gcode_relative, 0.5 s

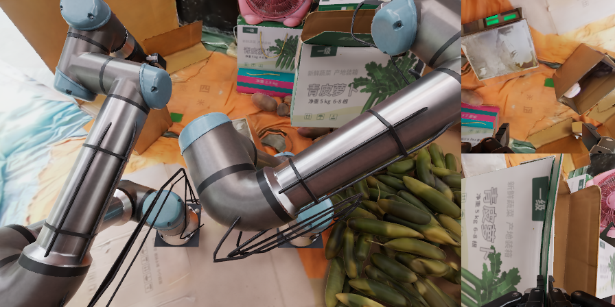R 358 -361 714, 59 -3 -81, 81 5 59, 4. L 372 282 593, 44 0 -90, 1 100 1, 88. Camera -198 5 1128, 47 3 -88, 1 -100 -2

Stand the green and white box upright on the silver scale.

T1 G91 G1 X11.1 Y5.6 Z-10.1 A0.2 B1.0 C1.3 S0.1
